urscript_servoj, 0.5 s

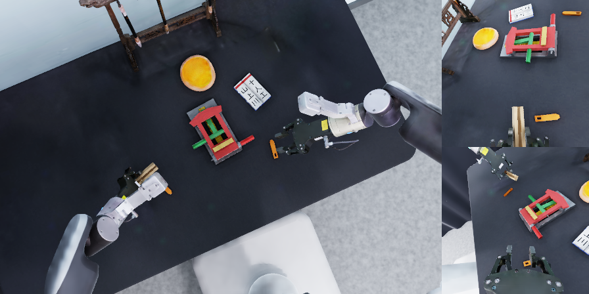R joints 73 61 -99 -86 71 12 48, 419 -132 131, 6 84 -54, 89 -29 -34, 32. L joints -71 66 100 -97 -38 19 -21, 457 241 61, 42 -40 -81, -89 -36 -28, 21. Camera 332 64 1274, 11 -4 -99, -34 -94 0
servoj([1.2685, 1.0625, -1.7245, -1.4938, 1.2352, 0.2167, 0.8378]) # right
rq_move(138) # right
servoj([-1.2412, 1.1518, 1.7517, -1.6911, -0.6699, 0.3397, -0.3741]) # left
rq_move(177) # left

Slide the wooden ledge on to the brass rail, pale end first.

servoj([1.1381, 0.9856, -1.6890, -1.4221, 1.5061, 0.1551, 0.9402]) # right
rq_move(134) # right
servoj([-1.2080, 1.2111, 1.6874, -1.6384, -0.9525, 0.1606, -0.5225]) # left
rq_move(255) # left
